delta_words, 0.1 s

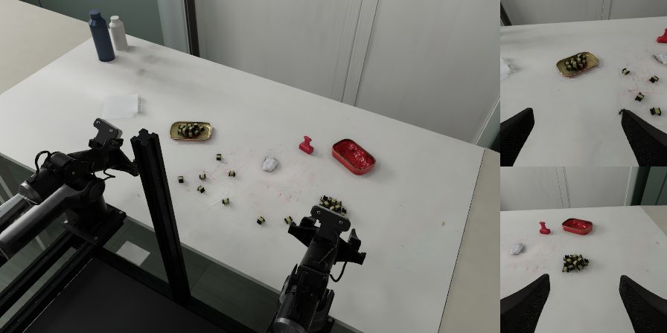R 189 777 556, 38 39 84, 90 8 -44, 79. L -311 802 821, 47 49 73, 82 6 -57, 100. Camera 925, 0 72 69, 100 0 0

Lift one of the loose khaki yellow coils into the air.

R left 17 up 2 away 27 tipnear 9 cw 1 tipleft 18 close 21
